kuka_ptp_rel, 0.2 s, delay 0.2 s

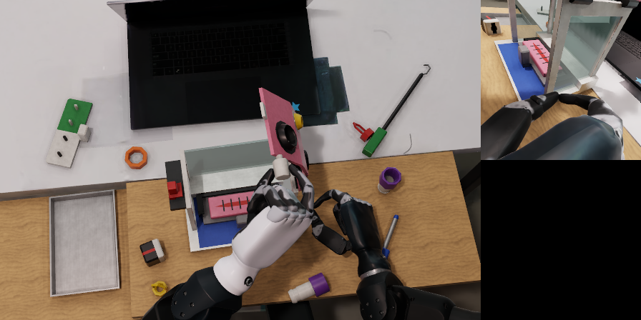R joints -39 -41 82 -5 28 10 -59, 450 -127 61, 45 83 -33, 89 -41 19, 0, tips 10 98 159, 10 127 172, -5 100 117, -19 108 113, -38 117 111. L joints -33 0 -33 -29 136 -23 -15, 419 -59 317, 100 -4 -7, 0 -88 47, 20, tips 10 104 158, 11 151 161, 26 112 111, 34 109 111, 57 108 108. Camera 117 6 1117, 37 -1 -93, -3 -100 0

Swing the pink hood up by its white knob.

L: PTP_REL {A1 -2.02, A2 -1.21, A3 -1.21, A4 1.89, A5 0.00, A6 -0.43, A7 -1.80}
L: GRIP(16.0)
